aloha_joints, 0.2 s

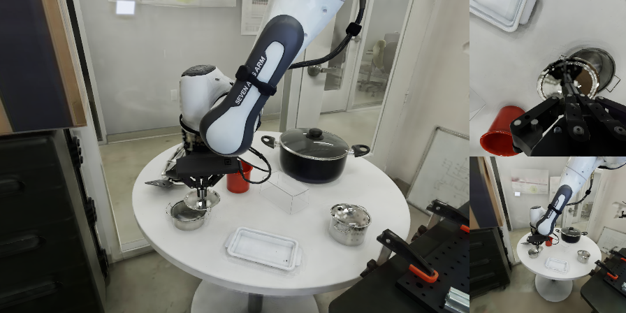R joints 23 48 1 -103 -20 156 66, 607 268 84, 14 -6 -99, 40 92 0, 2. Camera 38 552 519, 74 -50 -45, -56 -83 2
[0.404, 0.831, 0.016, -1.794, -0.357, 2.714, 1.144, 0.02]

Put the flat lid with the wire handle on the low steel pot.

[0.417, 0.848, 0.006, -1.773, -0.361, 2.712, 1.153, 0.01]
